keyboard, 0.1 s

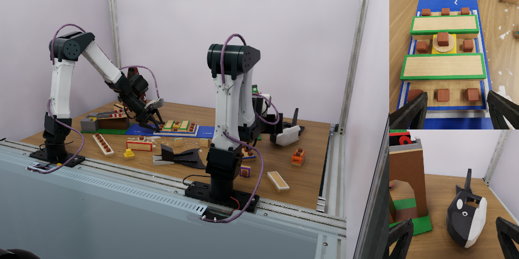R 260 391 1080, 50 16 85, 86 -14 -48, 89. L -150 474 1246, 72 70 -7, -11 1 -99, 66. Camera 503, 0 37 93, 100 0 0

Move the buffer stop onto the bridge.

L> a3 r11 s6 k1 j1
